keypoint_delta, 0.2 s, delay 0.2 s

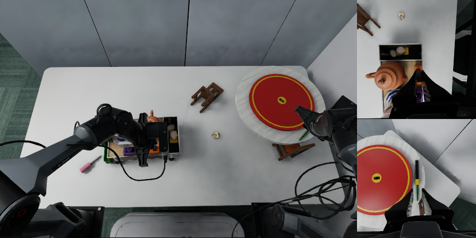R 437 650 265, 31 90 29, 69 0 -73, 20. L -72 696 221, 32 95 2, 6 0 -100, 10. Camera 837, 1 91 41, 100 -1 0

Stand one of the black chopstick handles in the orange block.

R500500500497500503503500497 L500500500501500487500500513
